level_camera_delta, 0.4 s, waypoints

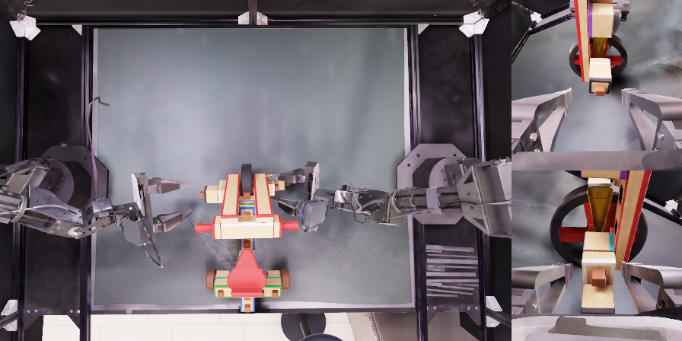R 49 787 -10, -93 34 12, -2 -40 92, 50. L -148 725 -31, 87 46 19, 2 35 -94, 54. Camera 846, 1 100 4, 100 -1 0

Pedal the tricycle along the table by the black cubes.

R500499501500501499504 L525520504502502502499
